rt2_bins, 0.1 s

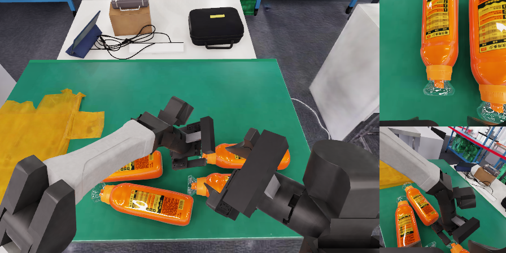R 285 -148 336, 62 71 -34, 78 -53 33, 72. L 451 -83 84, 20 -53 -82, -98 -5 -21, 74. Camera 108 -92 715, 58 0 -81, 2 -100 1

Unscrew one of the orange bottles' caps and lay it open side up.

0 128 128 128 128 128 128 6 129 128 128 128 128 128 0
